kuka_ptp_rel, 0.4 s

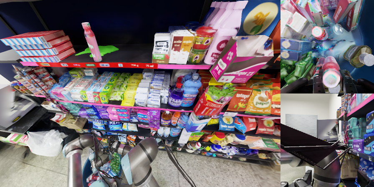R joints 137 -29 99 -250 -55 -180, 291 433 898, 15 99 0, 99 -15 0, 87. L joints 132 8 99 -197 -90 58, 212 660 262, 0 0 -100, 27 96 0, 33. Camera 80 -16 1773, 69 16 -70, 15 -99 -8

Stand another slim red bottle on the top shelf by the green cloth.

R: GRIP(87.6)
L: PTP_REL {A1 0.10, A2 -2.68, A3 2.93, A4 -0.25, A5 0.00, A6 0.10}
L: GRIP(0.0)
